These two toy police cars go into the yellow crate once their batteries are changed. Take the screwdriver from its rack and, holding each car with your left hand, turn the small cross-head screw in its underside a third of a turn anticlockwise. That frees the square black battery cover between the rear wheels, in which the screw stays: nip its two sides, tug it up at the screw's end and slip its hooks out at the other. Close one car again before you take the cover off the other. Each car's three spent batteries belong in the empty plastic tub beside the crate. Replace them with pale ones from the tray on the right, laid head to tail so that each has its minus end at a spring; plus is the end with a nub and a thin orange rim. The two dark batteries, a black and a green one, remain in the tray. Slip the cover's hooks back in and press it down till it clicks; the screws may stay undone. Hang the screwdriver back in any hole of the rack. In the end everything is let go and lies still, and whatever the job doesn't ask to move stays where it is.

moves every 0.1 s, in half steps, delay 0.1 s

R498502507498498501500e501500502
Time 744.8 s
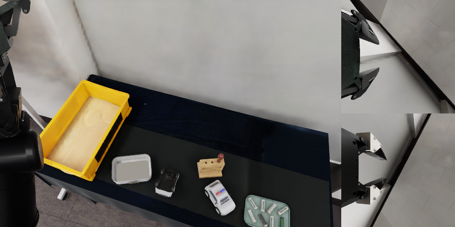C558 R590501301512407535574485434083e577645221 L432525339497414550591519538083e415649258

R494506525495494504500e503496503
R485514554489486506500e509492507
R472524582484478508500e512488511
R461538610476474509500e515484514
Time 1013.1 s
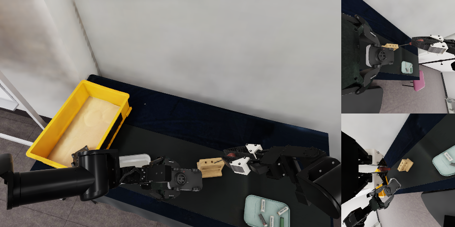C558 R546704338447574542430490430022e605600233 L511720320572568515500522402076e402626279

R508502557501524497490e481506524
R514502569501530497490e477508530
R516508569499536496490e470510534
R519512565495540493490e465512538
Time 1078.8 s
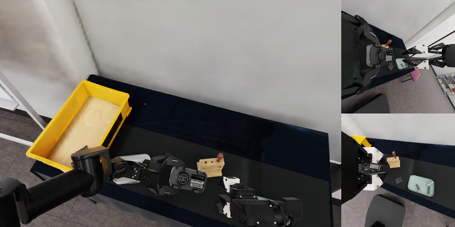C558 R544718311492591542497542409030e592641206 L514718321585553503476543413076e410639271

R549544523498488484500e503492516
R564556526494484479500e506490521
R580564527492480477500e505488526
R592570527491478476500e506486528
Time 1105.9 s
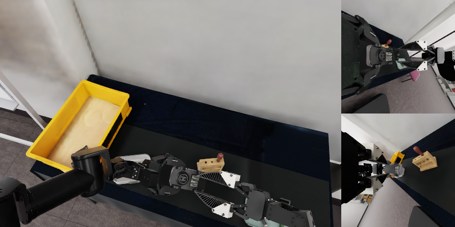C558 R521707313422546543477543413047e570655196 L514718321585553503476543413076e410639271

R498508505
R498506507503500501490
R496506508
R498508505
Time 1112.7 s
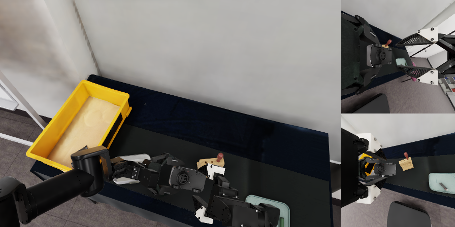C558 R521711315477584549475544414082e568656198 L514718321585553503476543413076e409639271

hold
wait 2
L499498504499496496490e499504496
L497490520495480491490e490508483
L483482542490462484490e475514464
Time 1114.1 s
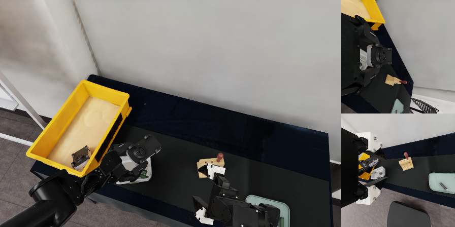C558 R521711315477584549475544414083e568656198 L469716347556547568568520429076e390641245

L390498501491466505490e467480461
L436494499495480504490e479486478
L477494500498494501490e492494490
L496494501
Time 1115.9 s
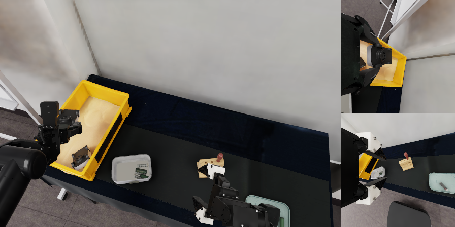C558 R521711315477584549475544414083e568656198 L394710377483567572599513511076e396643250

L456516478476464475490e532502537
L483512481484476478490e525502527
L495510485491486486490e514500516
L500504494495496493490e506500506
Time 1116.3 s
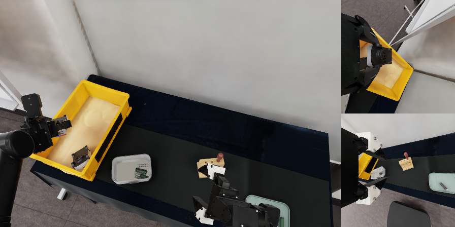C558 R521711315477584549475544414083e568656198 L386713373480580557595501532076e402644257

hold
hold
hold
hold
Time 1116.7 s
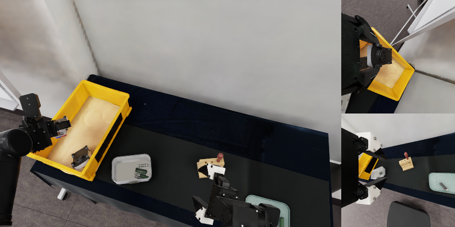C558 R521711315477584549475544414083e568656198 L386713372481581555594500533076e403644258

L501508502e503500503
L500532506499496498490e510500509
L499562509e517500517
L499584504499496496490e521498524
L499596498e524498525
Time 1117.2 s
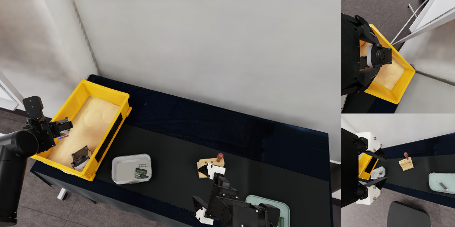C558 R521711315477584549475544414083e568656198 L385721374480581556594498535076e405644260

L498594494498500501490e525496527
L500582489497502503490e524494525
L500562487497504503490e518496521
L500538489e510498511
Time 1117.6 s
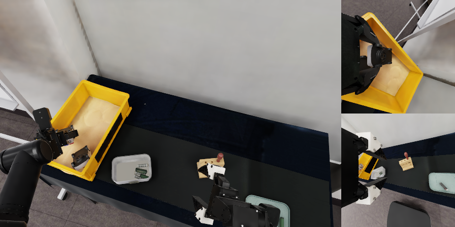C558 R521711315477584549475544414083e568656198 L385737374480581555594499535076e409643265

L498516494e503500503
hold
hold
hold
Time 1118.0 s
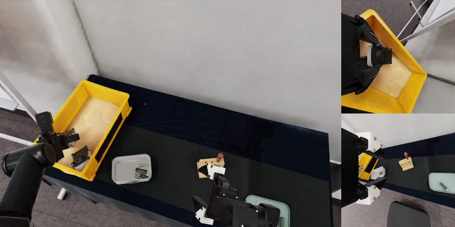C558 R521711315477584549475544414083e568656198 L385741373480581555594500534076e411642267

hold
L503512501
L502524499
L501520497
L498514494
L498508501
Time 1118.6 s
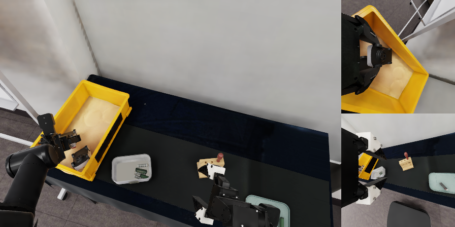C558 R521711315477584549475544414083e568656198 L385744373481581555594500534076e413641270

L500510500
L501512497
L501508497501500502514
L499504498501500502507
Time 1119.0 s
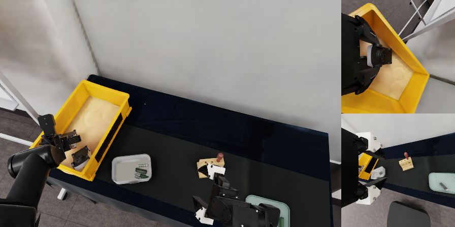C558 R521711315477584549475544414083e568656198 L385745373480581555594500534076e414640272

L499502498500500500506
L499502496
L499502496
hold
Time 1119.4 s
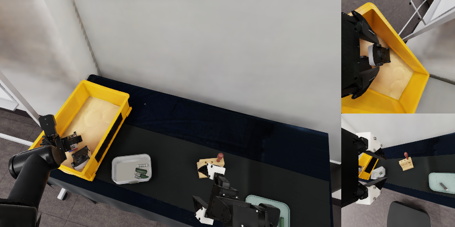C558 R521711315477584549475544414083e568656198 L385746373480581556594500534082e414640272

L497502497
hold
hold
hold
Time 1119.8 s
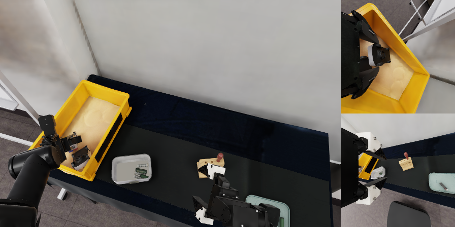C558 R521711315477584549475544414083e568656198 L385746373480581555594500534082e414640272

L502490495
L505478490
L504472488
L506468492
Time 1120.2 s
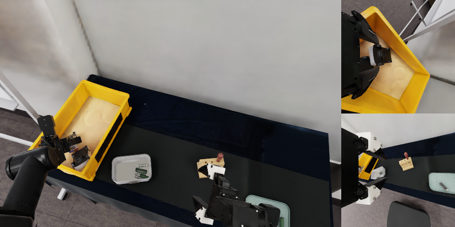C558 R521711315477584549475544414083e568656198 L386744371480581555594500534082e412643267

L503480497
L502480495
L505476490
L504474486
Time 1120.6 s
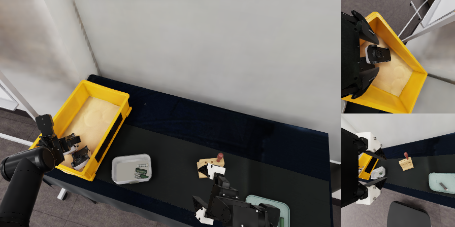C558 R521711315477584549475544414083e568656198 L387739369480581555594500534082e409646261

L505472490
L504482492
L502492499
hold
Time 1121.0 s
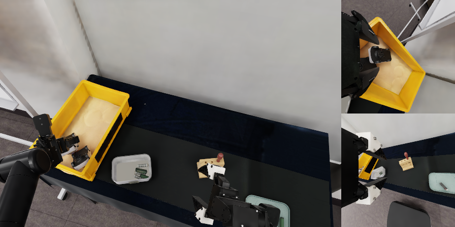C558 R521711315477584549475544414083e568656198 L387735367480581555594500534082e407647256

hold
hold
L497492497e494500496
L493466492500496500500e481498481
L487434488502494499500e465496466
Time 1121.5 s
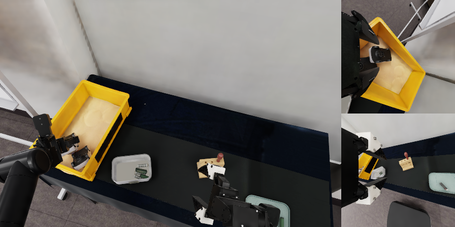C558 R521711315477584549475544414083e568656198 L387734366480581555594499535082e406647254

L495408485e455494459
L508404476e454490455
L519414476501506504500e461490461
L517442483501508504500e474492475
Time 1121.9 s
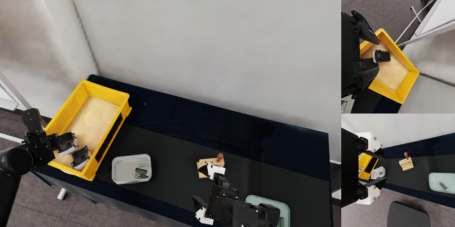C558 R521711315477584549475544414083e568656198 L387718362479581555593499537082e398646247

L508472493e488496489
L501492497
hold
hold
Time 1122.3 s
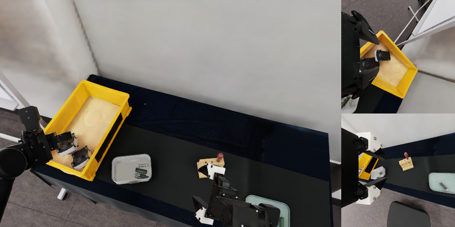C558 R521711315477584549475544414083e568656198 L389713360480581556594500534082e395645245

hold
hold
hold
hold
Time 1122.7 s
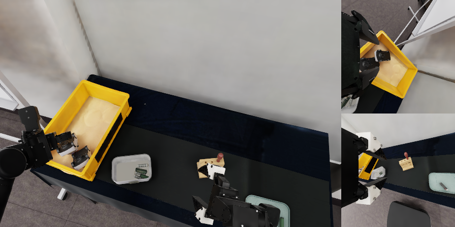C558 R521711315477584549475544414083e568656198 L389713360480581556594500534082e395645245

hold
hold
hold
hold
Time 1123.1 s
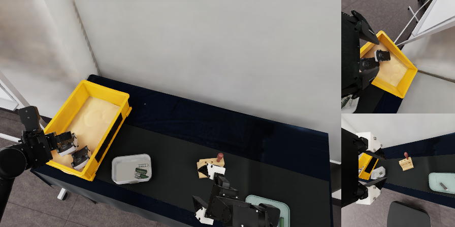C558 R521711315477584549475544414083e568656198 L389713360480581556594500534082e395645245

hold
hold
hold
hold
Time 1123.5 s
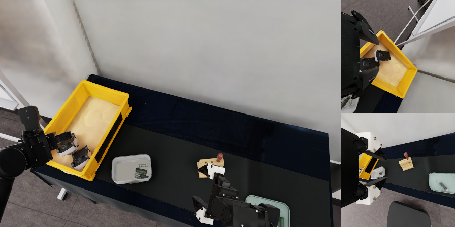C558 R521711315477584549475544414083e568656198 L389713360480581556594500534082e395645245

done
